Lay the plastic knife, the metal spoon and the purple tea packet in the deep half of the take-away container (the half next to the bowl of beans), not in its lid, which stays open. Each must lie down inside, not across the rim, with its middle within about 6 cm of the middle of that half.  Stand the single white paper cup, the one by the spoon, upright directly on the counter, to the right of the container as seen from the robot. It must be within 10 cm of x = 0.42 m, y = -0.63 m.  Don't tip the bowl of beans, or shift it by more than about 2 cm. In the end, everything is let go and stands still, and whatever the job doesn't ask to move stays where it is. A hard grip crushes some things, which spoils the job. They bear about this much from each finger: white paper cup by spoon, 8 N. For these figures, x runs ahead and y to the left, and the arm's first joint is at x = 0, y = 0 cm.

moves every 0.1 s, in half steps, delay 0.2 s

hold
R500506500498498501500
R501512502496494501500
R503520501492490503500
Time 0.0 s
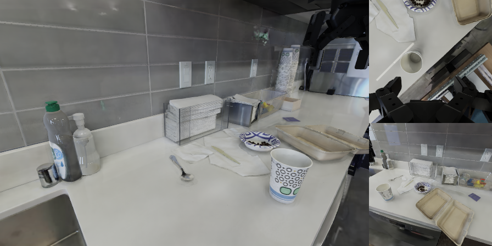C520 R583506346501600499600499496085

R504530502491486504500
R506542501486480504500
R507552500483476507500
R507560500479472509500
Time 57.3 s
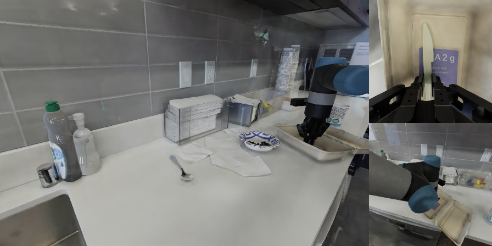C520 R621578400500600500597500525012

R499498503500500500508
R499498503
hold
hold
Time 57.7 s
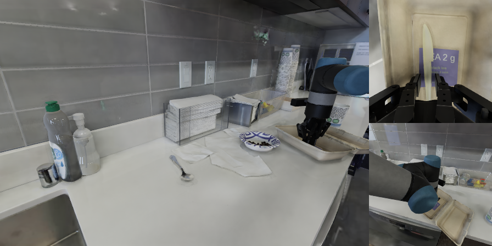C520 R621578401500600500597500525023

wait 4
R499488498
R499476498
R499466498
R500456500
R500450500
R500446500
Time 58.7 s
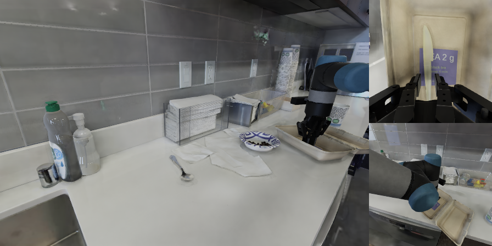C520 R621576401500600499597500525023

R500444500
R500444500
R500448500502500499532
R500452500502500499532
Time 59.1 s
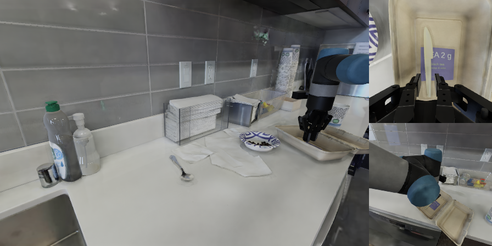C520 R621570401500600499597500525023

R500464500502500499532
R500474500502500499532
R502484499502500499521
R502488499503500501506
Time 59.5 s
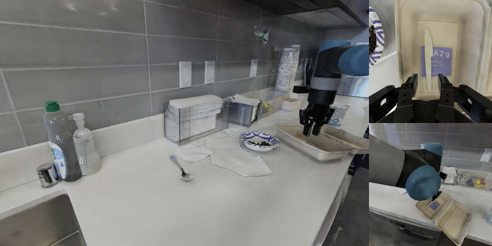C520 R621566401500600499597500525042

R502492499
R500496500
hold
hold
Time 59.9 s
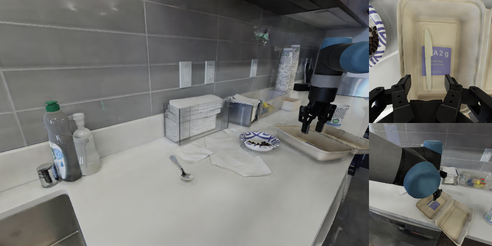C520 R621564401500600500597500525055

R502504499
R502504499
R502504499
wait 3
R488502503
R456502510499498498500
R408502521499496498500
R347502527499494498500
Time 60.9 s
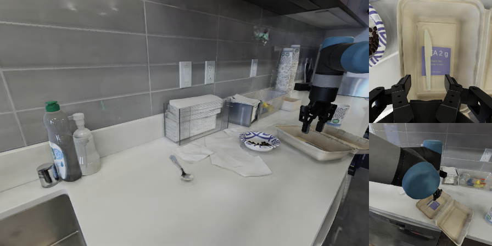C520 R621564401500600500597500525055

R284502529500492500500
R223504517500490500500
R270504509500490500500
R232508487498490501500
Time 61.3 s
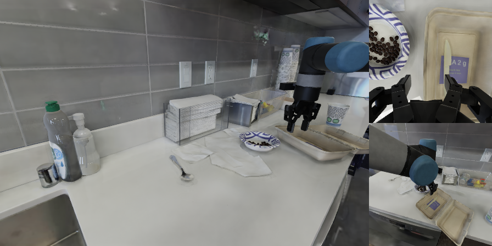C520 R601564404500600500596500528055

R301508484497492499500
R254512460497490499500
R213516430499490498500
R260516437500492500500
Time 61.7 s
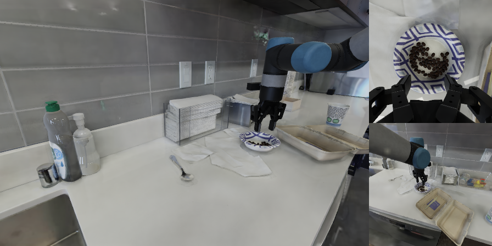C520 R572564403500600500595500532055

R229520404500490500500
R301516422500492500500
R276520392500492500500
R265522368499492498500
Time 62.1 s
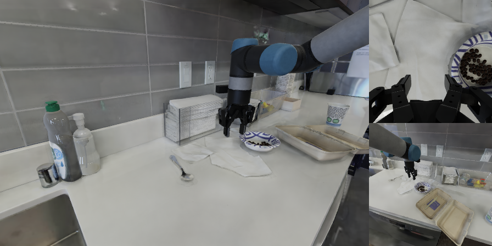C520 R541566394500600500594500535055

R311520390499494498500
R314520377499494498500
R338520380499494498500
R369518398
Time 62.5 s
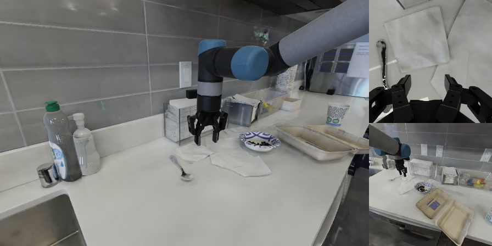C520 R519568383500600500593500538055

R407514425
R443510454
R469508475
R484506487
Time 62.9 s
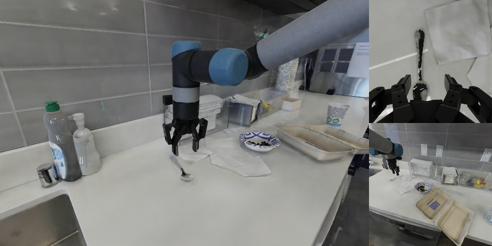C520 R503569371500600500592500540055

R491506494
R495504496
hold
hold
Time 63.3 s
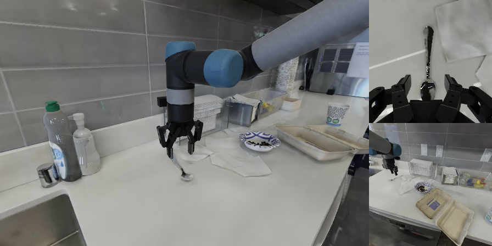C520 R500570368500600500592500540055

hold
hold
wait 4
R501508502500500500473
R501516502500500500473
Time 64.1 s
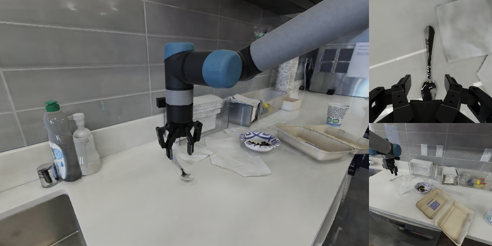C520 R500570368501600500592499540055

R501522502500500500473
R501528502
R501530502500500500483
R501530502
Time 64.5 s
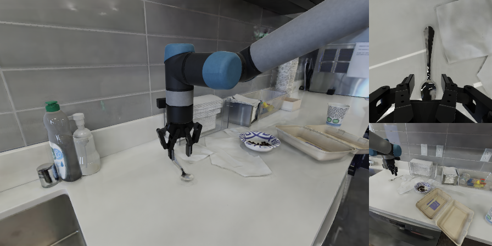C520 R500571368501600500592500540037

R500528500
R502526499
R502524499500502500500
R502522499
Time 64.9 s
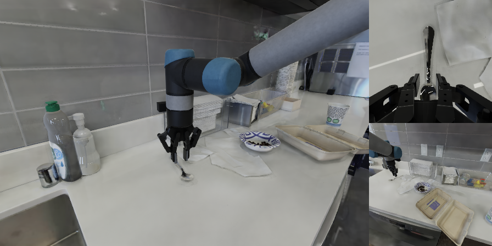C520 R500574369500600500592500540028

R502520499
R502520499
R502518499
R502516499
